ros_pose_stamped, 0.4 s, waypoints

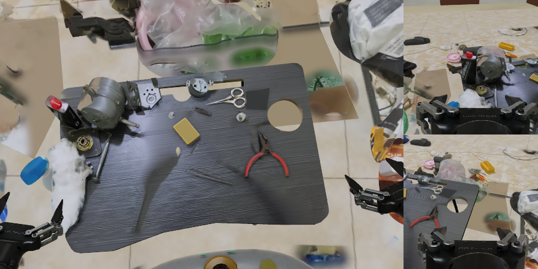R 293 -314 158, 71 23 -67, 27 -96 -5, 91. L 314 332 167, 81 -21 -55, -25 -97 0, 104. Camera 117 35 1126, 28 -3 -96, -12 -99 0
right_pose: {position: {x: 0.2925, y: -0.3136, z: 0.1579}, orientation: {x: -0.906, y: -0.116, z: -0.399, w: 0.077}}
right_gripper: {position: 0.0906}
left_pose: {position: {x: 0.3139, y: 0.3316, z: 0.1672}, orientation: {x: 0.872, y: -0.112, z: 0.472, w: 0.062}}
left_gripper: {position: 0.1036}

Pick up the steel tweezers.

right_pose: {position: {x: 0.3084, y: -0.2371, z: 0.1700}, orientation: {x: -0.948, y: -0.198, z: -0.238, w: 0.072}}
right_gripper: {position: 0.0591}
